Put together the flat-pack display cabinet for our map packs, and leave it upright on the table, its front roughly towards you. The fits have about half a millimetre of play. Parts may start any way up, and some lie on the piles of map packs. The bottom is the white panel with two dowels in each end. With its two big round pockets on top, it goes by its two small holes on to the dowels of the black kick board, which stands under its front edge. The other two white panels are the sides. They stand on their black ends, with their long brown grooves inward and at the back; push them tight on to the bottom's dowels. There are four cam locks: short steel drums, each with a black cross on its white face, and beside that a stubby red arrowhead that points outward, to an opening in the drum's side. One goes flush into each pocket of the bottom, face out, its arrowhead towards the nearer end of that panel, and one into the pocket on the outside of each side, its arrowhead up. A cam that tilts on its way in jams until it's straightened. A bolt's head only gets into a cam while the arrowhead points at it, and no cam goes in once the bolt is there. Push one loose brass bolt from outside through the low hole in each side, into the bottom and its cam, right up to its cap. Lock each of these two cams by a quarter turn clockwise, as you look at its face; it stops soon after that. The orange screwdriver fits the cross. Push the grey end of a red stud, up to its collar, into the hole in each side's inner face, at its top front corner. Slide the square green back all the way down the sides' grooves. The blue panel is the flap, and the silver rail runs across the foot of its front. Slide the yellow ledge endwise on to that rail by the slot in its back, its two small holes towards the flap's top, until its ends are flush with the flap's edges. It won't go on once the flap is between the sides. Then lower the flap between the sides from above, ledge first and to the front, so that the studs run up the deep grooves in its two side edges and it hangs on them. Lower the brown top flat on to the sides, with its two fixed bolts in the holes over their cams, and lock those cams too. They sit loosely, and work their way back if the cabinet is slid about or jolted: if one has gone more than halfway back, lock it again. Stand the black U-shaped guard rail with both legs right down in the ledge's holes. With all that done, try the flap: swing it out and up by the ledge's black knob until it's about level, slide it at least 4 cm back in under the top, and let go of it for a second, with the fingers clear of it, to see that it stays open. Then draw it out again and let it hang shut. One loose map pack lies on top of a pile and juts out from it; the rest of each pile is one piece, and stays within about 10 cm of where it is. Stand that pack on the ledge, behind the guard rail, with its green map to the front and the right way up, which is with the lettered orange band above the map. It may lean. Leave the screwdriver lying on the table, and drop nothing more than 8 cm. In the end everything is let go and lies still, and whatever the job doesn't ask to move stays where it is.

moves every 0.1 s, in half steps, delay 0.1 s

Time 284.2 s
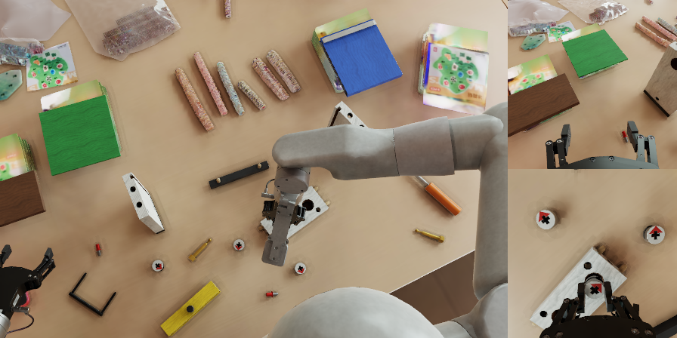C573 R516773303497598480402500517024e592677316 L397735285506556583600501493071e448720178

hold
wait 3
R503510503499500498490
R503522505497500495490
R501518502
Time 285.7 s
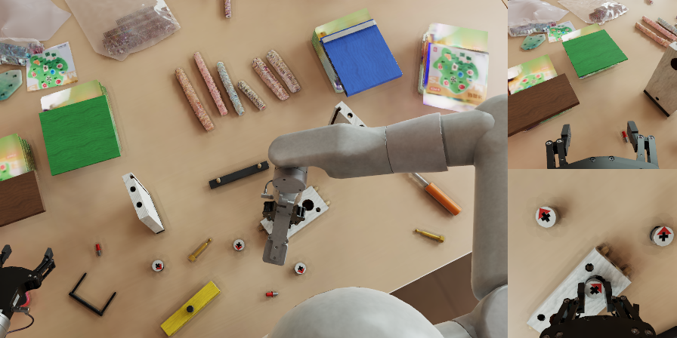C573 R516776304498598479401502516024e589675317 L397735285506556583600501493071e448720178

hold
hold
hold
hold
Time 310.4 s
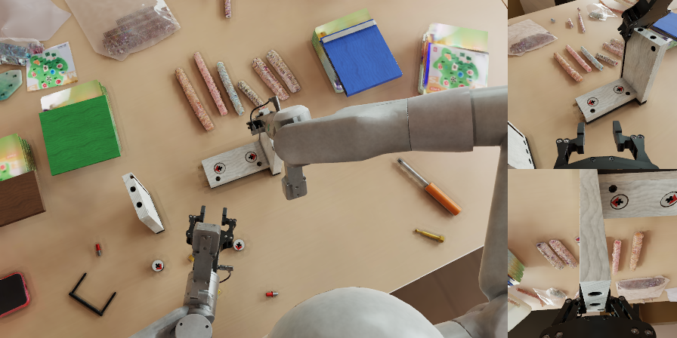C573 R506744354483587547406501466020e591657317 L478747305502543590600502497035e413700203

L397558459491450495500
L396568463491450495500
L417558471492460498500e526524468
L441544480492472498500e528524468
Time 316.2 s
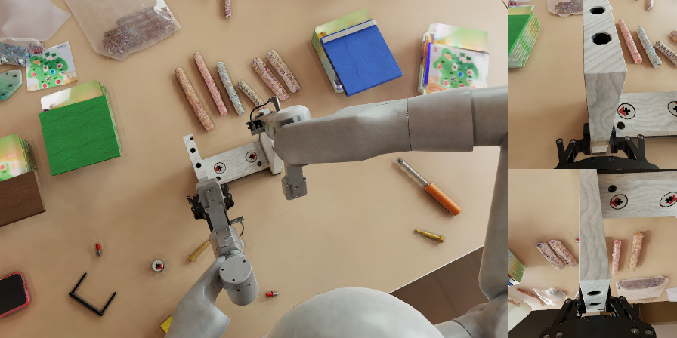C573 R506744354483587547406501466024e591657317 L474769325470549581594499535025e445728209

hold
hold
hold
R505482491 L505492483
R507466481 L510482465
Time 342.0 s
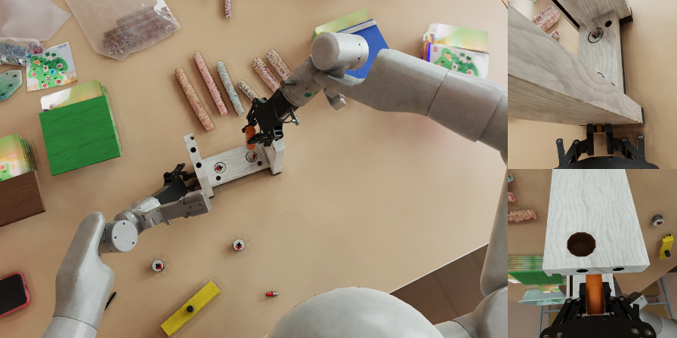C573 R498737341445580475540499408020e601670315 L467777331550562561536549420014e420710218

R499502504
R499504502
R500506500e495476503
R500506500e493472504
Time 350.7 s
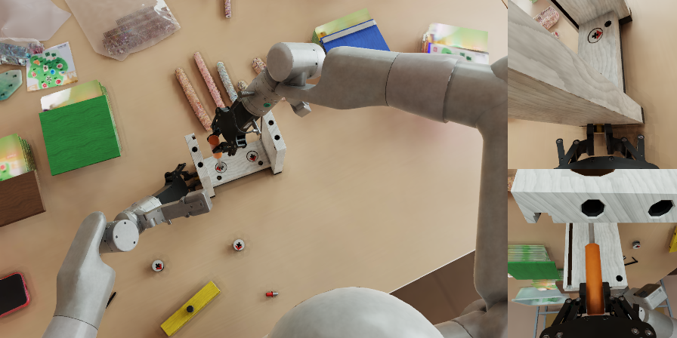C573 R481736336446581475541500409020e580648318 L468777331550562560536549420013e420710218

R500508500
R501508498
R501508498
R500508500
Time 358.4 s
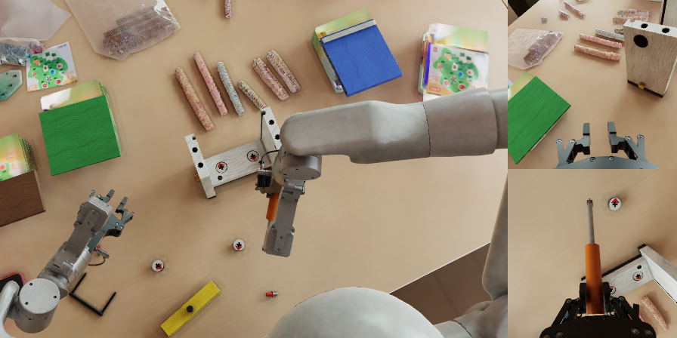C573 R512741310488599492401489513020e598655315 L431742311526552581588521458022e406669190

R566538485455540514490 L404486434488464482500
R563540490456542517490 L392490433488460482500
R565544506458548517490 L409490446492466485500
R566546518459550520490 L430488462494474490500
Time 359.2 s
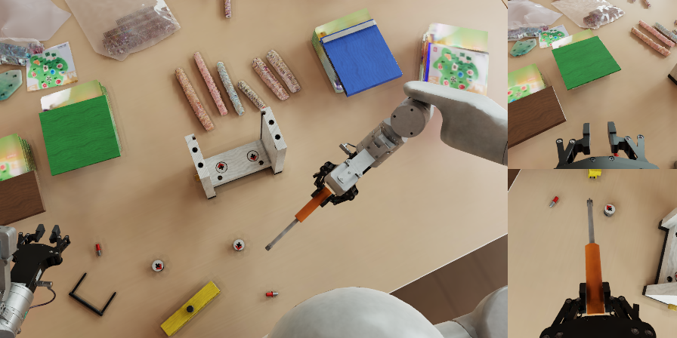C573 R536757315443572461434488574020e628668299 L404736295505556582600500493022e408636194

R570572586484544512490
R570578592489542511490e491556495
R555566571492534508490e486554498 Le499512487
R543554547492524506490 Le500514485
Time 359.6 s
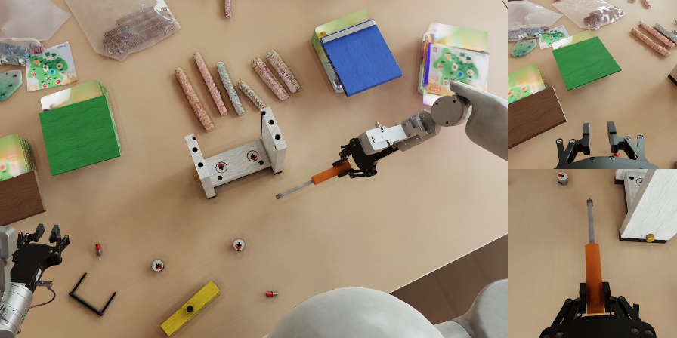C573 R548770334425562475462491592020e628676297 L404736295505556582600500493022e408636194

R521528522495510503490 L499498504
R507512504
hold
hold
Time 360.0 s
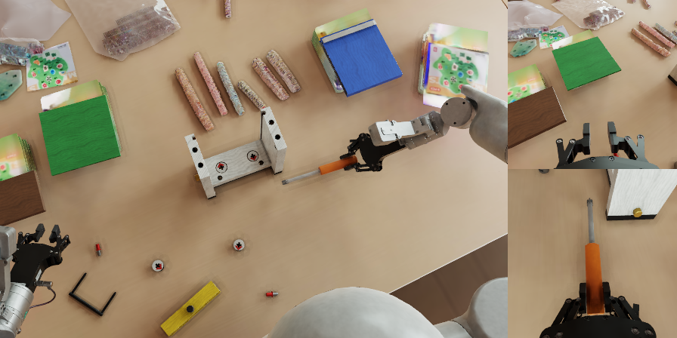C573 R552775338423560479469492595020e626681298 L404736295505556583600500493022e408637193

hold
hold
hold
hold
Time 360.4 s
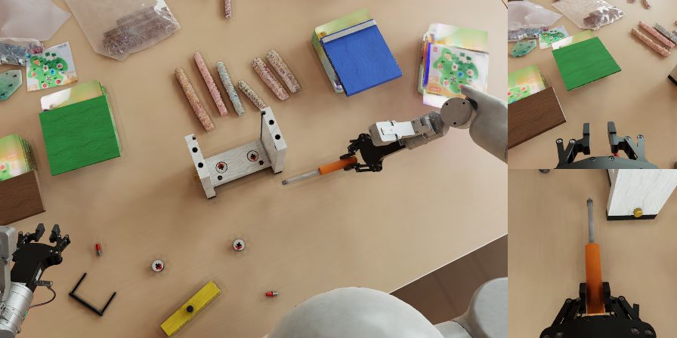C573 R552775338423560479469492595020e625681298 L404736295505556583600500493022e408638192

hold
R502518501
R502536501499502496490
R501534498
R499522498
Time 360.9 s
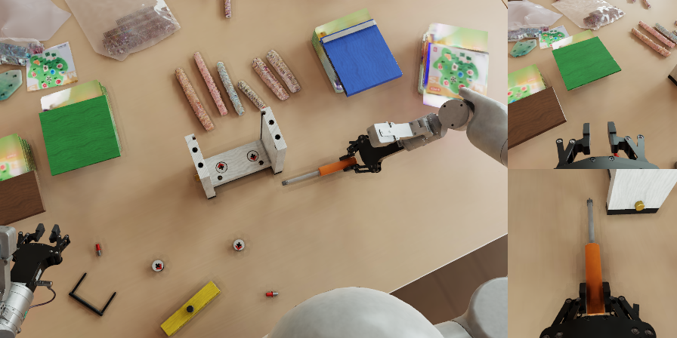C573 R552778338423561479469493595020e624682298 L404736295505556583600500493022e408638192

R500512500
R501506498
hold
hold
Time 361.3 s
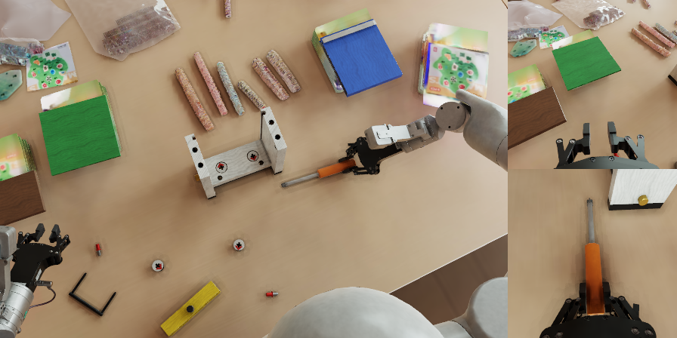C573 R552780338424561479469494595020e623684299 L404736295505556583600500493022e408638192

hold
R500500500502500501514
R500500500502500501510
R502500501500500500508
R502502501
hold
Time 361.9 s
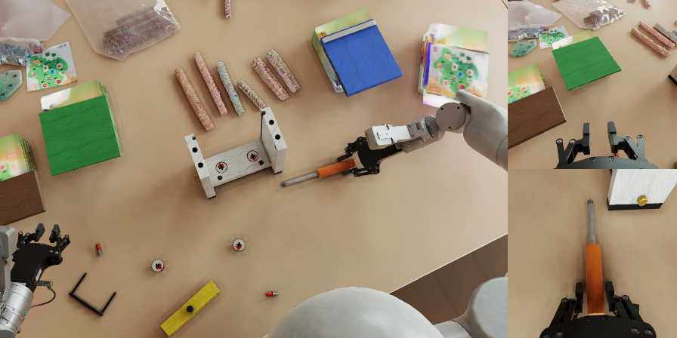C573 R552781338423561480469493595029e623684299 L404736295505556583600500493022e408638192

hold
hold
R512488503
R525478507
R534472512
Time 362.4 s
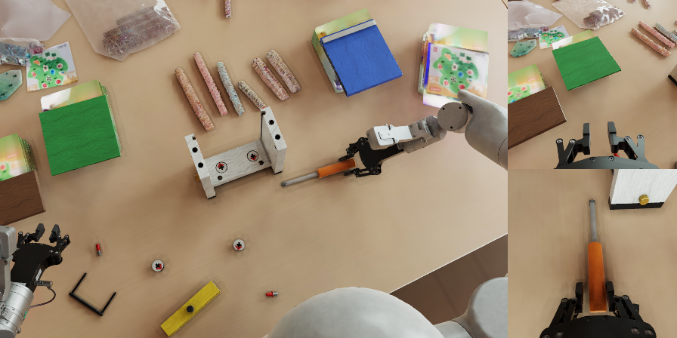C573 R554780338424561479469494595029e624683298 L404736295505556583600500493022e408638192

R534472513
R520482510
R506492508
R501496504
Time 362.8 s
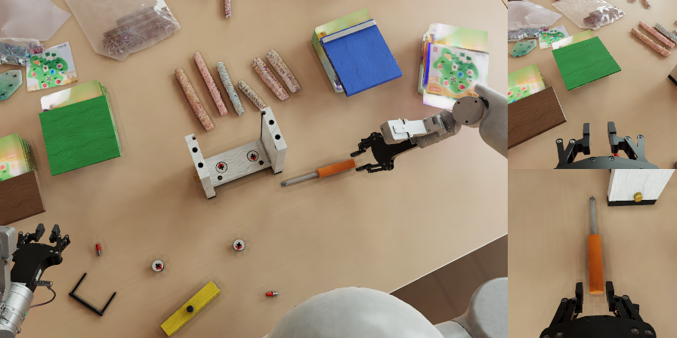C573 R559776339424561479469494595029e626681297 L404736295505556583600500493022e408638192

R499496504
R499498502
R499498502
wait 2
R512482508499514502500 L520520487502510499517
R522466512499528502500 L540538476502520499517
R540446519498546501500 L561568459501528498511
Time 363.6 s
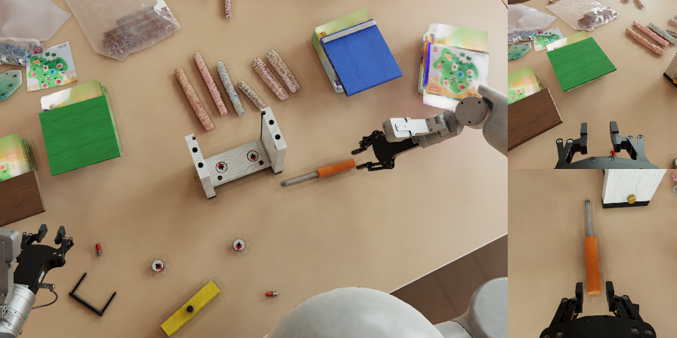C573 R560773341422560485476493597029e629678294 L407739294510555583599501488032e407640192

R548428522496558505500 L578582451503536497500
R558424522498562506500 L584592444504536495500
R558424522499562504500 L581590446503536497500
R554424521499562504500 L583588446503538497500
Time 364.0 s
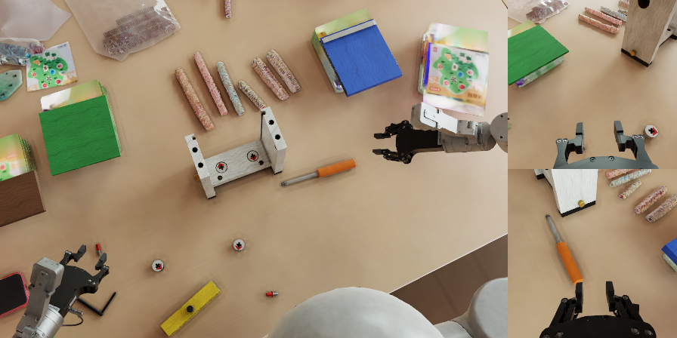C573 R569760346420558517518495598029e642667279 L424755284533553578592501461038e405653191

R552424521499562504500 L583586448503536497500
R553424519497562503500 L565570460503528497500
R553424519498560506500 L550554470503522497500
R542438514499548504500 L525526486502510499500
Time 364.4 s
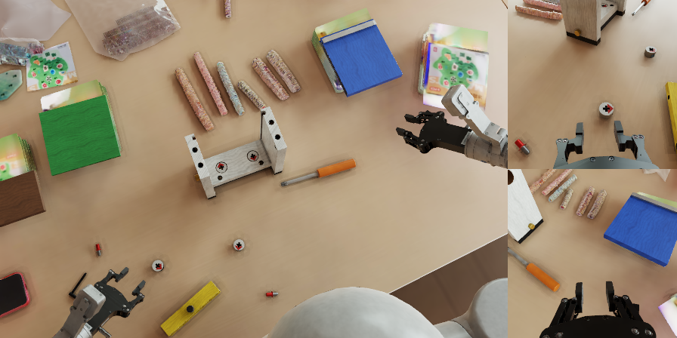C573 R580744351435556551561498579029e649657261 L439771274552551569579500439038e406670188

R533452509499536502500e501464461 L506504500
R515472506501518502500e498474485
R507504491
R502508494
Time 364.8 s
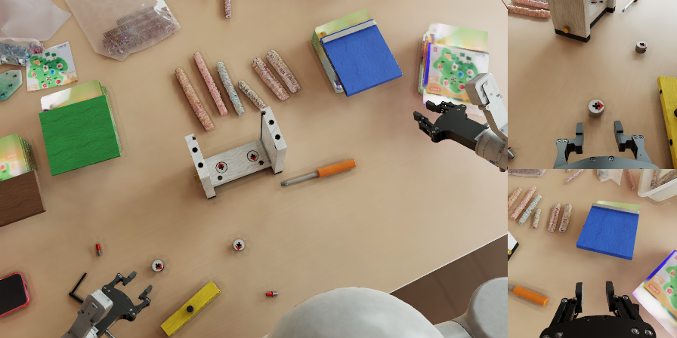C573 R585736354446555564576499565029e650651253 L441773273554550568578500437038e406674188

hold
hold
L509510513
L520520526
L527522537
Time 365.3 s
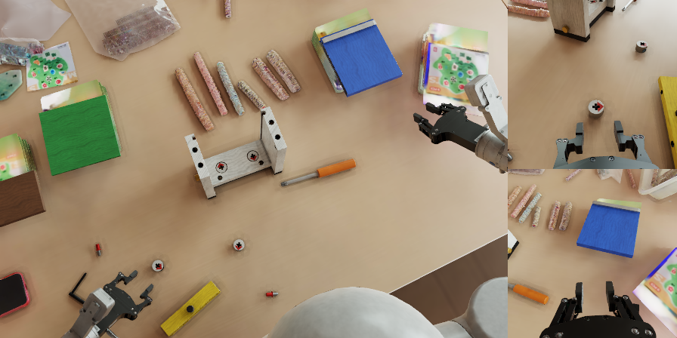C573 R585736354446555564576500565029e650651253 L443775274554550567578500437038e407675188

L527522539
L523520536
L519516530
L509508519500498500461
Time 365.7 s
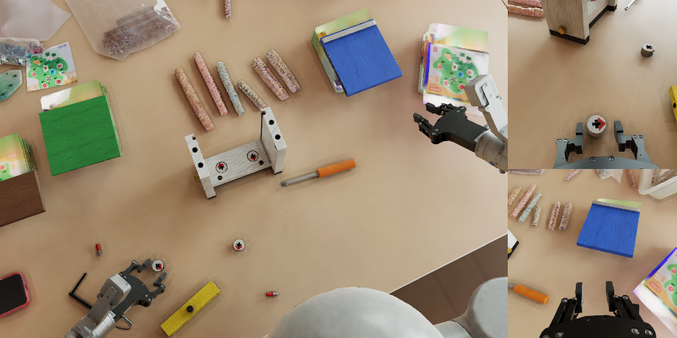C573 R585736354446555564576500565029e650651253 L448779281554550567578500437038e409684188

L502502509500498500461
L499500502500500500475
L501500502500500500477
L501500502500500500477
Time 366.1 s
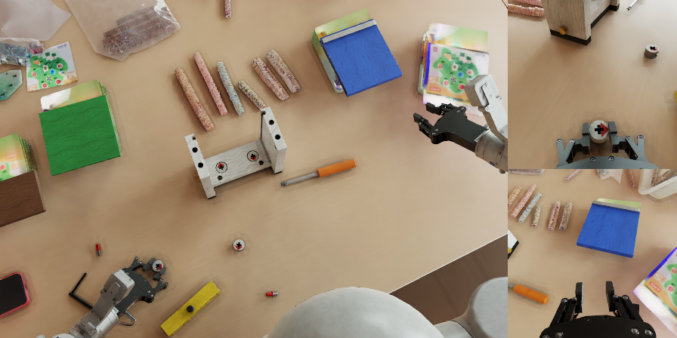C573 R585736354446555564576500565029e650651253 L448780282554550568578500438023e409685189

L499500502500500500477
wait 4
L500484500
L500468500
L507450498
L518442497
L555466495500504500490
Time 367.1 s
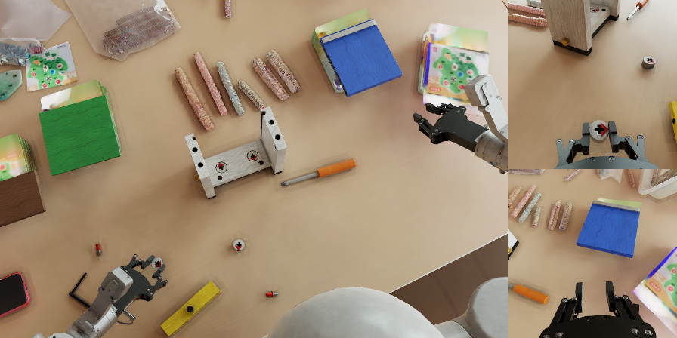C573 R585736354446555564576500565029e650651253 L450772283554550568578500438023e408680188

L589494494
L612508492499504498490
L621510492499506498490
L622508494
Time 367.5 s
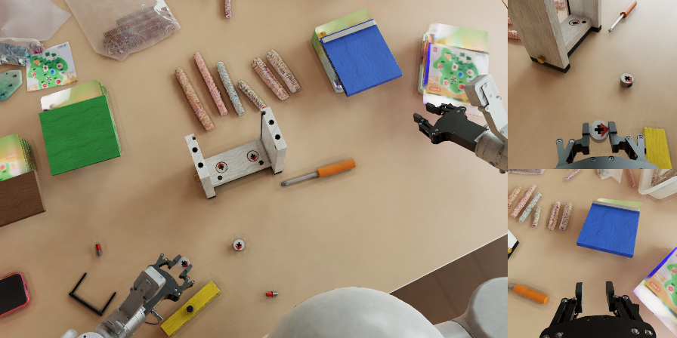C573 R585736354446555564576500565029e650651253 L467771282555551567577501436023e408681188

L622506494499504496490
L622506492e542574485
L620506494e550578483
L599504496501502496490
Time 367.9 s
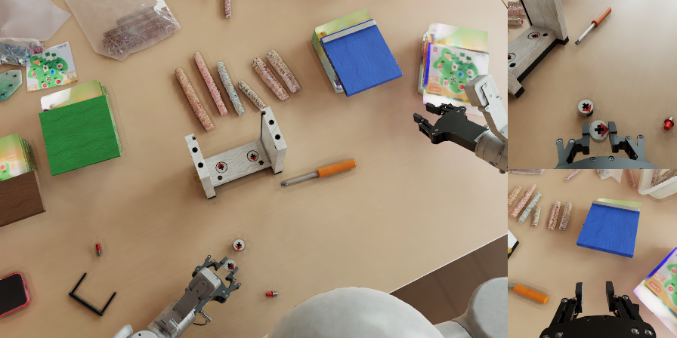C573 R585736354446555564576500565029e650651253 L491773282557551565575501434023e414694187

L578502495
L538502496
L515498498
hold
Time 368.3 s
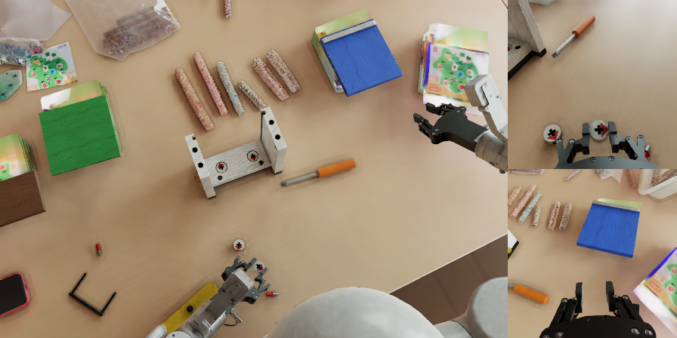C573 R585736354446555564576500565029e650651253 L504774281558550564574500433023e420703186

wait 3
L501518498498500501490
L498536499495502503490
L498532499
L500522500
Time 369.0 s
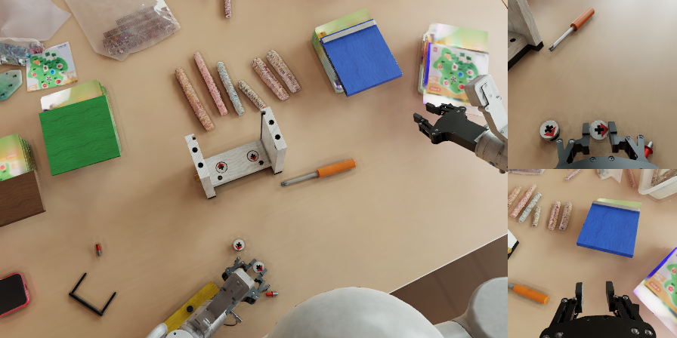C573 R585736354446555564576500565029e650651253 L503778281558552563574500433023e421704186

L502510499
hold
hold
hold
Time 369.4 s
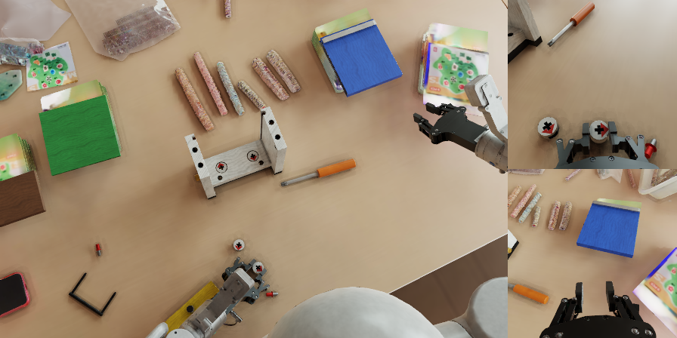C573 R585736354446555564576500565029e650651253 L503780281558552563574500433023e422705187

L500500500500500500514
L500500500500500500510
L500500500500500500507
hold
hold
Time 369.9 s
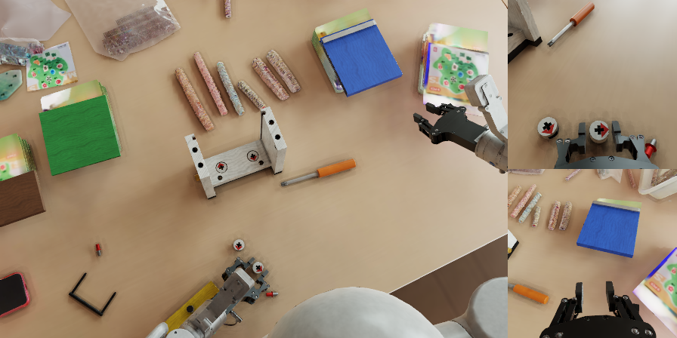C573 R585736354446555564576500565029e650651253 L503780281558552563574500432032e421705187

hold
L491490489
L479482478
L473480472
L473480472
L484488483
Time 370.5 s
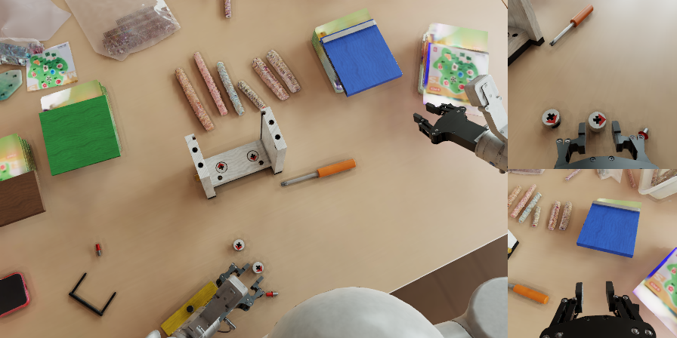C573 R585736354446555564576500565029e650651253 L500776277558552563574500432032e419700185

L493498494
hold
hold
L479490507501490488487
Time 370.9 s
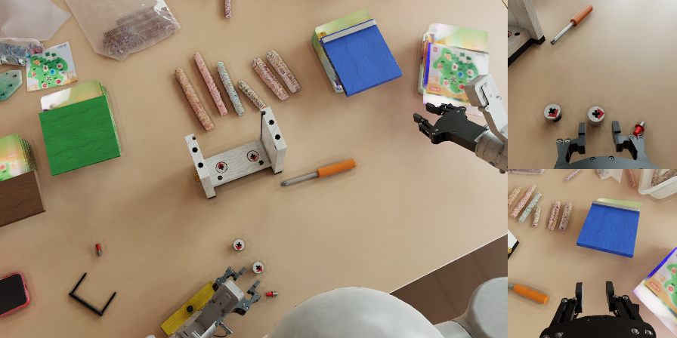C573 R585736354446555564576500565029e650651253 L499775276558552563573500432032e417697184

L459480513504482478487
L429476524505470466492
L411464536507460452500
L404466540507458452500
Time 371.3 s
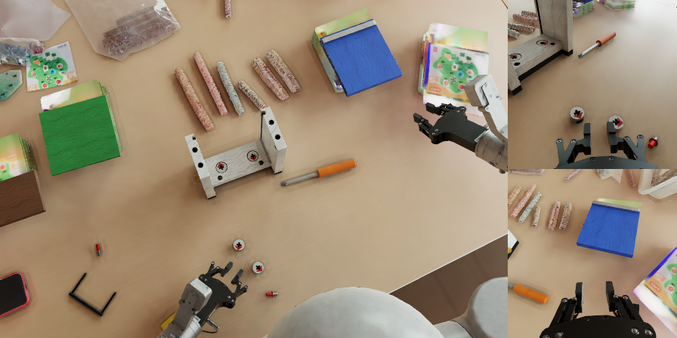C573 R585736354446555564576500565029e650651253 L489769281556535575583484446020e416695183

L408468541507460454500
L411466546507460452500
L410464548510460451500
L411472552508460450500e535538487
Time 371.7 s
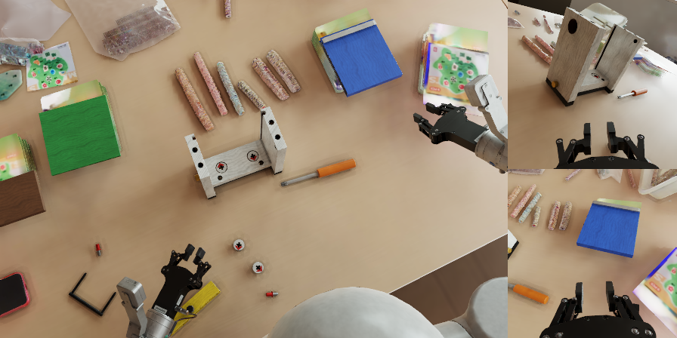C573 R585736354446555564576500565029e650651253 L469760290539513591584454471020e419697181

L410482554505460452500e543546487
L408496555506458450500
L409506558506460450500
L410516562508460450500
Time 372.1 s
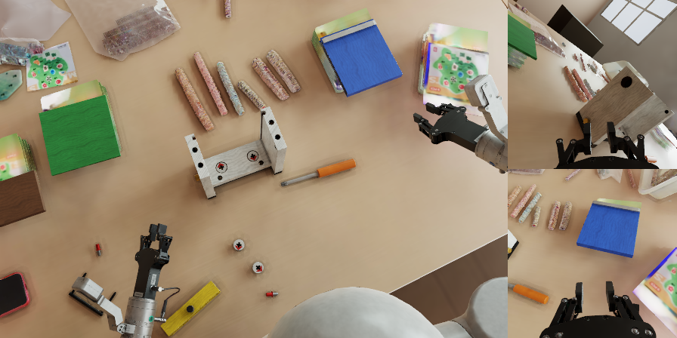C573 R585736354446555564576500565029e650651253 L449758302511499599566425492020e427706180

L410520564507458452500
L411526565507456452500
L411524567510456451500
L414524570511456451500e578566563
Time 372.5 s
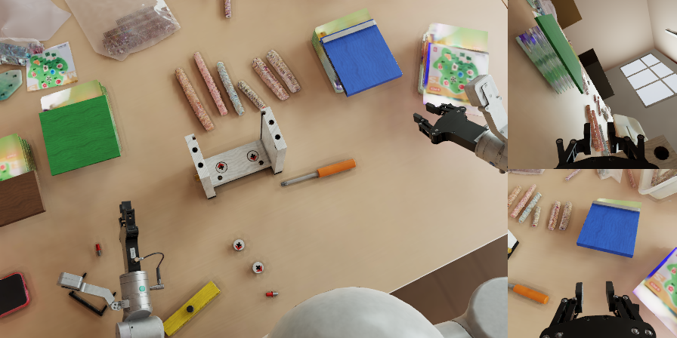C573 R585736354446555564576500565029e650651253 L430763314478496598534406504020e439719187

L414520572513454452500e582560579
L434514558513460462500
L458506548511472474500
L478504525508486488500
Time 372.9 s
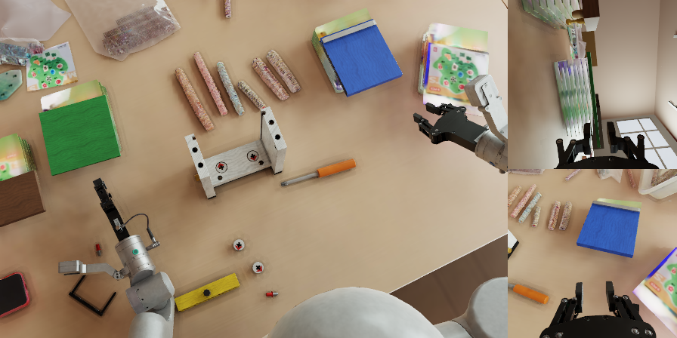C573 R585736354446555564576500565029e650651253 L415767327450500587503400502020e452730200

L493498509
hold
hold
hold
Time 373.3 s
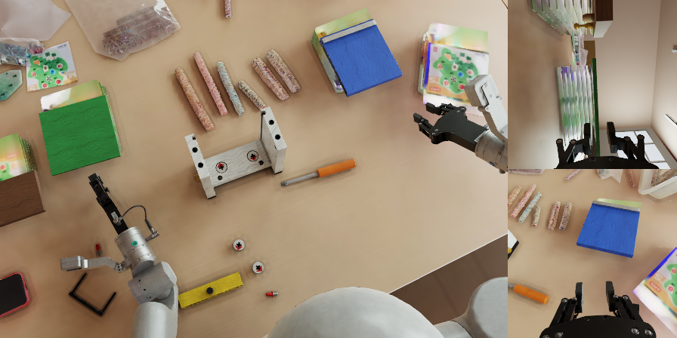C573 R585736354446555564576500565029e650651253 L413767329447500584500400500020e454731204

L489500518
L480500534
L474496543
L471498544
L475500539
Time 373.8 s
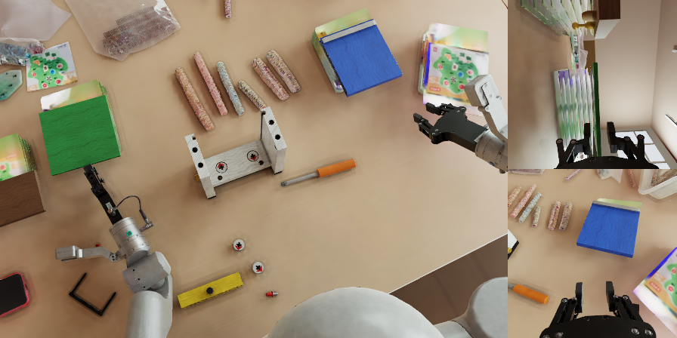C573 R585736354446555564576500565029e650651253 L409768335447500585500400500020e453731210

L478498533
L489498518500500500479
L496498507500500500479
L499502502498500499491
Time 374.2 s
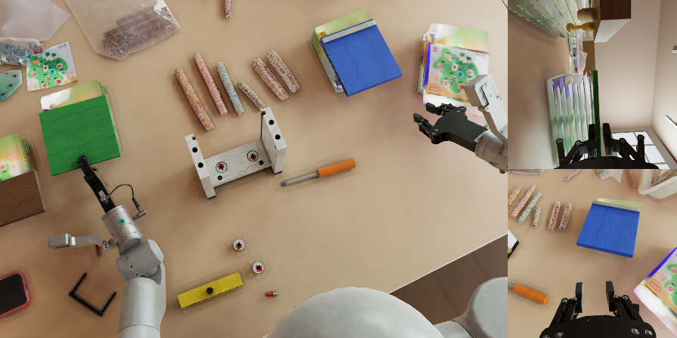C573 R585736354446555564576500565029e650651253 L405767340447499584500400499007e452731216

hold
hold
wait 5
L502482501
L502464501
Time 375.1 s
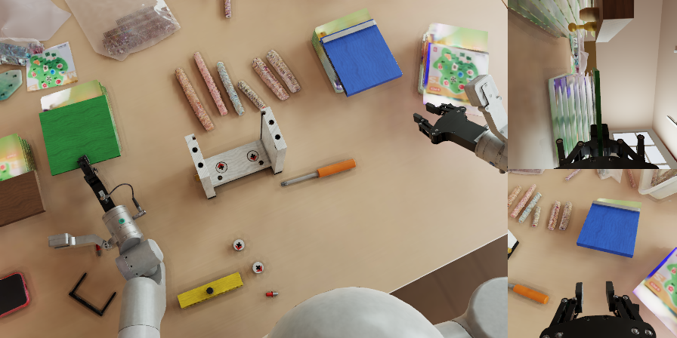C573 R585736354446555564576500565029e650651253 L405767341446501584499400500005e451730215

L502428499498514514496
L502402499494526523496
L499384496490534535496
L504378499488542542496e408442441
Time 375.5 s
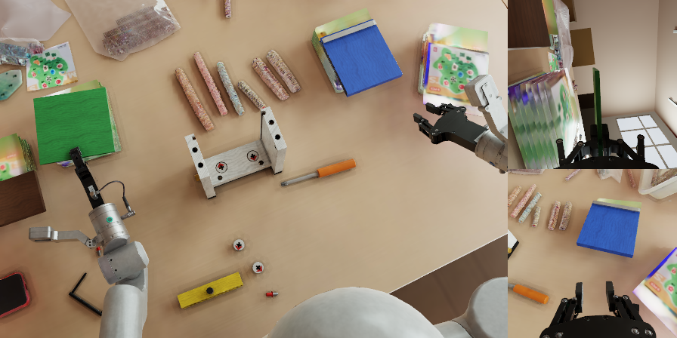C573 R585736354446555564576500565029e650651253 L406751341457498590511401504005e442726208

L502378499486544544496e408430450
L497374497486544542496
L497370497488544542496
L494370498488544544496
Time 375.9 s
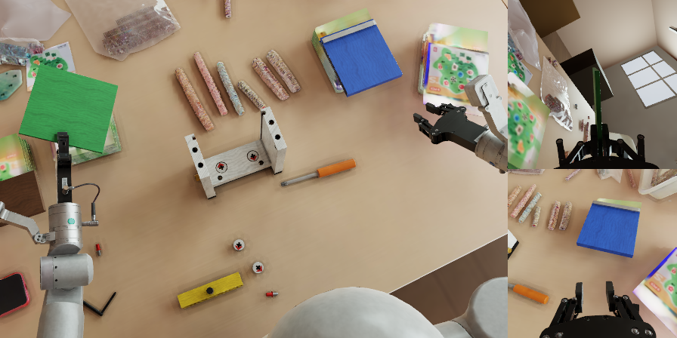C573 R585736354446555564576500565029e650651253 L408727341490501600542409505005e423711199

L500372500488544544496
L500372500490542543496e451420511
L518386503490542543496e466442526
L528400506490542543496
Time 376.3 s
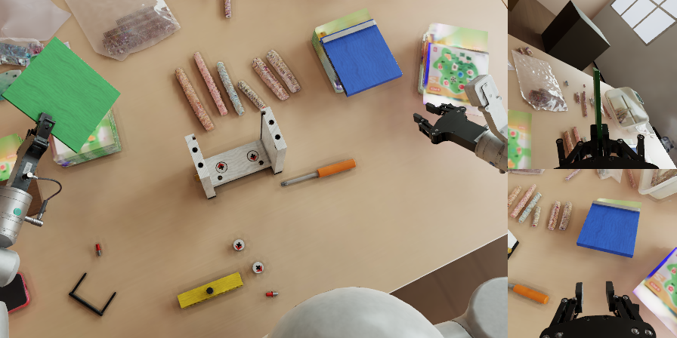C573 R585736354446555564576500565029e650651253 L410704340522514597568427495005e409692199

L549420510490544543496
L563434511489542540496
L589452514489544539496
L605466517491544539496
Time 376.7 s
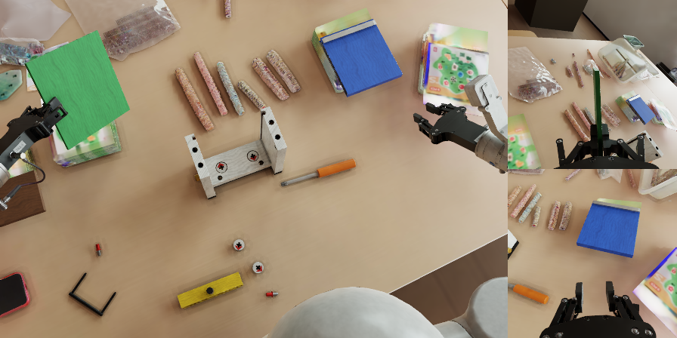C573 R585736354446555564576500565029e650651253 L422691341544535583584450476005e405685211

L617480518489546540496
L624484518489546540496
L628486517489546539496
L626488516487546540496
